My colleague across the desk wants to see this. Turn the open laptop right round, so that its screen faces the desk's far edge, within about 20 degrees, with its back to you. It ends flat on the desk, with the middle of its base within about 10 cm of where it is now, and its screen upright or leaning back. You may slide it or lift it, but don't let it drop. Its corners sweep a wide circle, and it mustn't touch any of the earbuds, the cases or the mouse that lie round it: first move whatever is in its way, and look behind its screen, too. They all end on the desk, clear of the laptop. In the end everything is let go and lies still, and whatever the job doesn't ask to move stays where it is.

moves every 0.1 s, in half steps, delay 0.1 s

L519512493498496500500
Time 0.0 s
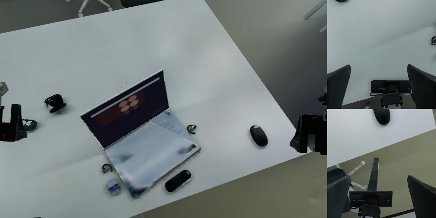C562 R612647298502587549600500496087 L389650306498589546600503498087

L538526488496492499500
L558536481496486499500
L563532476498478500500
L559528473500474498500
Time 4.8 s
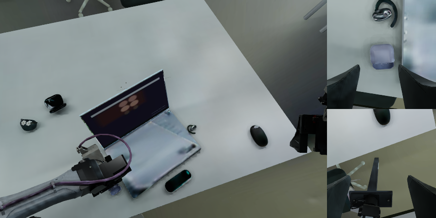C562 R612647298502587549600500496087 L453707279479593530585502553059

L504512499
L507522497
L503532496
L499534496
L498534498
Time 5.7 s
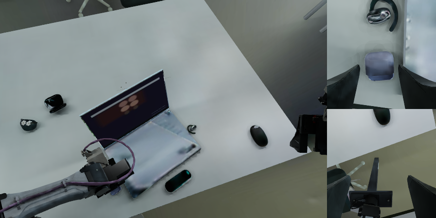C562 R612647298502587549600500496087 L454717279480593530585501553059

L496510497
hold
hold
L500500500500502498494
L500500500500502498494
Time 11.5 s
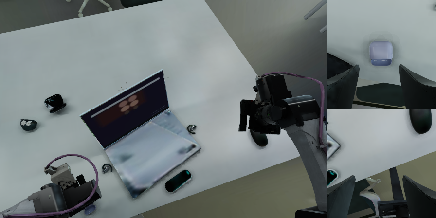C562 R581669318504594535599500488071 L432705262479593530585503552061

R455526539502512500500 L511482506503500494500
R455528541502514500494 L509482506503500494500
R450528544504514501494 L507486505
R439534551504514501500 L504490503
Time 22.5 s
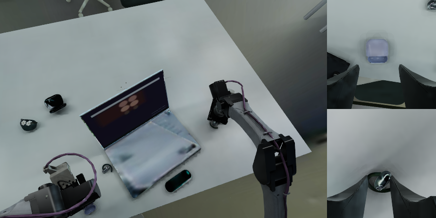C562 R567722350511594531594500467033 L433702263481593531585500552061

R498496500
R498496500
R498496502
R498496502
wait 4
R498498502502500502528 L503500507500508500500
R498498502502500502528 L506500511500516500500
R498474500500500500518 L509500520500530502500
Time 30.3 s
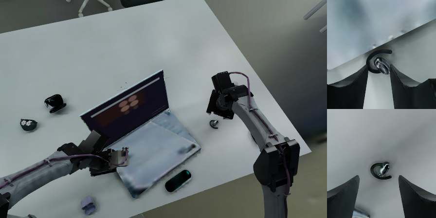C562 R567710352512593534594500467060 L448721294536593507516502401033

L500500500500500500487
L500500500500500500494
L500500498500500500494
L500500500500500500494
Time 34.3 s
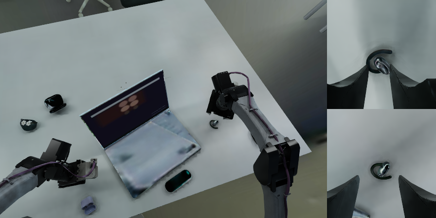C562 R567710352512593534594500467060 L421721283535593507515502401032

R474498461496510501500 L500500502500500500524
R459492442495516503500 L500486502500500500516
R444474434499520506500 L500472502
R445456438503524507500 L501462506
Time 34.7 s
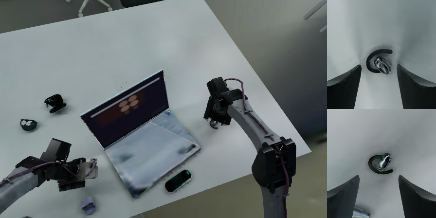C562 R564715345514595527593496464060 L421721282535593506515500401055

R449452439505526507500 L499448518506500499500
R452458437505528507500 L494438521509500497500
R453466431503530507500 L490434521511502498500
R465470454503524507500 L495450519511502498500
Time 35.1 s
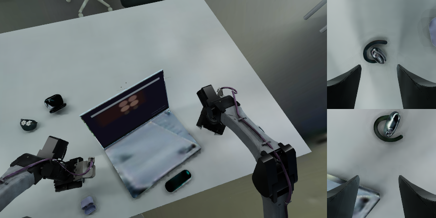C562 R556713335515596524590497456060 L420716281534594503516498401055

R465470454505524507500 L491458519511504498500
R464470445505524507500 L484464513507502497500
R457468430503526507500 L479460515509502497500
R463468451505520505500 L487466516511504498500
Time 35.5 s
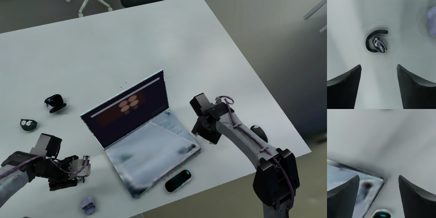C562 R551713325516597520585497447060 L417711282534594503516498401055

R465470452505522507500 L497472516511504498500
R465474443503524507500 L502478512509504497500
R461474431501526506500 L502480512506502499500
R463474451505520507500 L502480512506502499500
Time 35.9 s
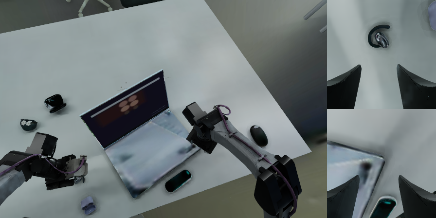C562 R545712316517597518580497440060 L415710282535594504515499401055

R463474451505524509500 L502480512506500499500
R463476441503526509500 L501486508506500499500
R455476428500528510500 L501490504
R462476445502522511500 L500494502
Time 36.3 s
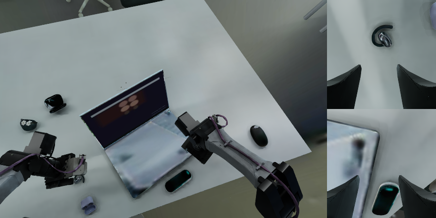C562 R539711306518597515575497434060 L415708283536593506515501401055

R464478449502524511500
R470480450500526510500
R468480448500526510500
R470480450500522510500
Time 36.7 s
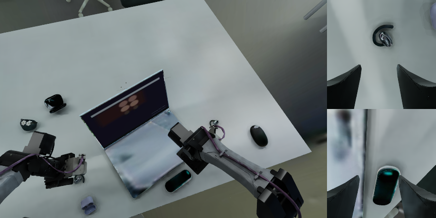C562 R534711297517598513568498427060 L415707284536593507515502401055

R476478462500520510500
R481480468501518508500
R484484473501514508500
R486486475501512506500
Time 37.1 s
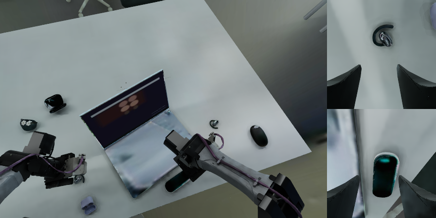C562 R530711291516598511561499421060 L415707284536593507515502401055

R487484478501510506500
R485484479501510508500
R487484480501510508500
R485484479501510508500
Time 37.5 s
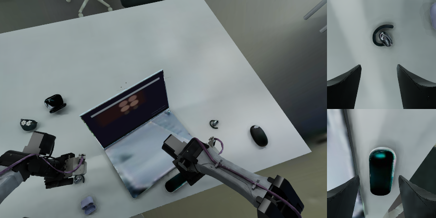C562 R529712288516598510559498419060 L415707284536593507515502401055

R488482486501508508500
R489480490503506507500
R493480495503504507500
R493478495503502507500
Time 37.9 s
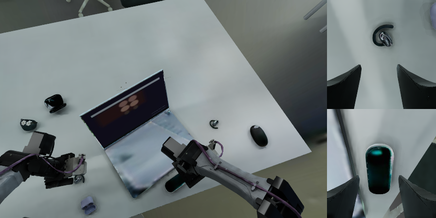C562 R528713286516598509556498417060 L415707284536593507515502401055

R495480495503502507500
R495480495503502507500
R494484497
R496490497
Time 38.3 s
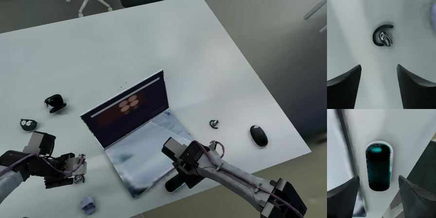C562 R528711286515598510555500417060 L415707284536593507515502401055

hold
hold
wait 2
R484508489500494500500
R467514478500490500500
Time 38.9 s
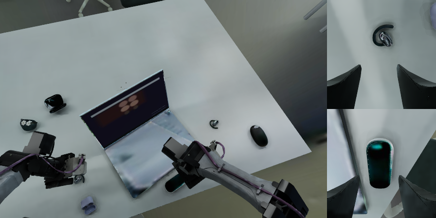C562 R527710285513599510555501417060 L415707284536593507515502401055

R471516479498490500500
R480528489
R486542498
R494542499497498495500
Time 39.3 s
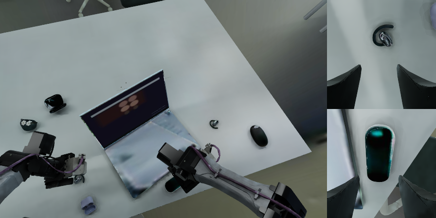C562 R522710282510599512559503419060 L415707284536593507515502401055

R503552494495498491500
R507554495493500491500
R507554495493500491500
R509546495493500491500
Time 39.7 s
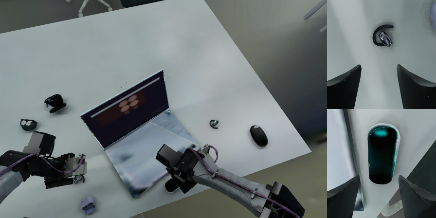C562 R521713282509599512559504420060 L415707284536593507515502401055

R507544497495500491500
R507546497495500491500
R507550497495500491500
R509550495495500491500
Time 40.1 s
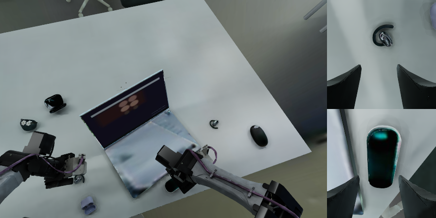C562 R521716282509599512559504420060 L415707284536593507515502401055

R509546495495500491500
R509538495495500491500
R509534497495500491500
R509532497495500491500
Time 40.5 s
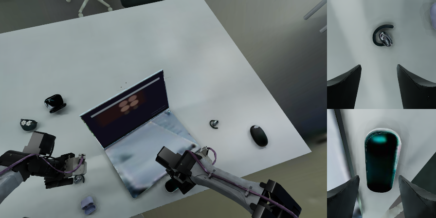C562 R521718282510599512559504420060 L415707284536593507515502401055

R509532497495500491500
R509532497495500491494
R506526499497500493494
R504512501499500496487
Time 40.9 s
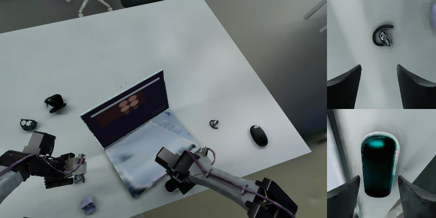C562 R522721281512599510559501420056 L415707284536593507515502401055

R504504503500500498487
R502502502500500500487
R502502502500500500487
R502502502500500500494
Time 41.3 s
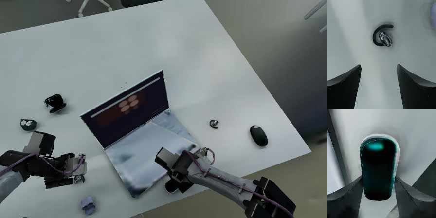C562 R522721281513599510559500420046 L415707284536593507515502401055

R502502502500500500494
R502502502500500500494
R502502500500500500504
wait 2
R502480500
R502458500
R522452516
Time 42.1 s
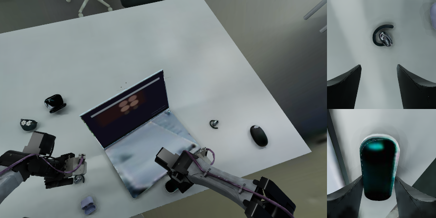C562 R522721281514599509559499420046 L415707284536593507515502401055

R539446535
R536446540505498507500
R550450539505496507500
R561458534505494505500
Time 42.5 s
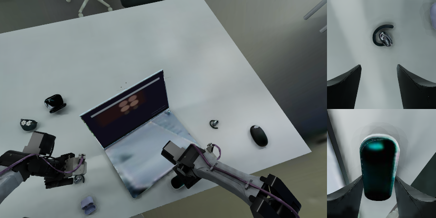C562 R529719285515599507558497418046 L415707284536593507515502401055

R575464537503494505500
R550464531505494505500
R547464532507492505500
R555468534507494505500
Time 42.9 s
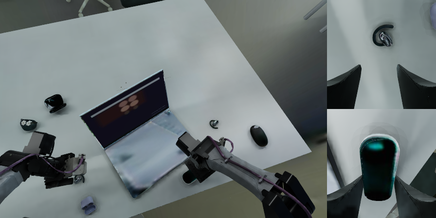C562 R540718289517598506558495418046 L415707284536593507515502401055

R570468540507494505500
R551466533507496505500
R550466531507494505500
R557468534507494505500
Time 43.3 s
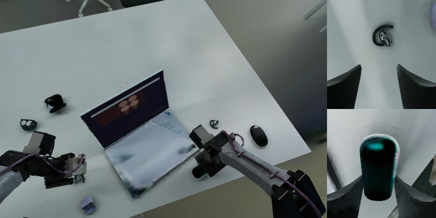C562 R550718294516599505557495418046 L415707284536593507515502401055

R570468540507494505500
R552468531507494505500
R550470529508492503500
R556472532509492506500
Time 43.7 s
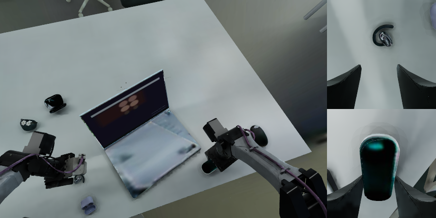C562 R560718299516599505556495418046 L415707284536593507515502401055

R565472535509494506500
R546470526510494504500
R533472520510492504500
R531476519510492504500
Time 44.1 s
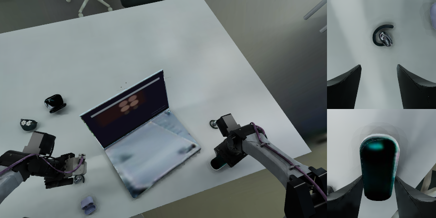C562 R569719303515599506557496418046 L415707284536593507515502401055

R533478520510494504500
R524474514510496504500
R509482510508496503500
R501486508507496505500
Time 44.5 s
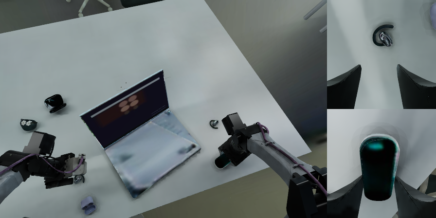C562 R574720305515599507559497419046 L415707284536593507515502401055

R501490508507498505500
R501488506508498503500
R499488506506498503500
R497492506506498503500
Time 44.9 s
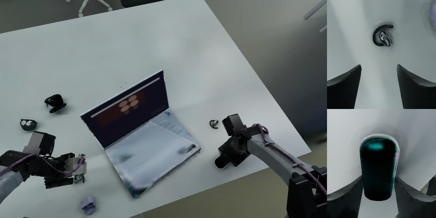C562 R574721305515599508559498420046 L415707284536593507515502401055

R497496506506500503500
R499500506506500503500
R500500502
hold
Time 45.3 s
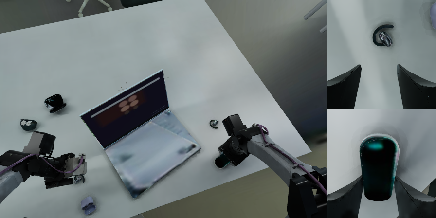C562 R574721306514599510560499420046 L415707284536593507515502401055

hold
hold
R500500500500500502518 L503504517501500492500
R500500500500500502518 L505506533501500484500
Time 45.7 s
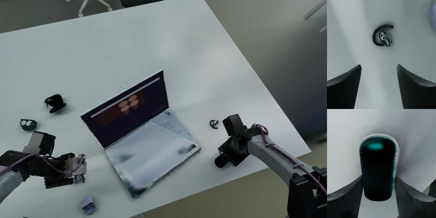C562 R574722306514598510560500420046 L415707284536593507515502401055

R500482500500500502512 L509508556501500472500
R500464502 L514512571500504464500
R497440504 L519512578501506456500
R492418513508502503500 L523512581502508450500
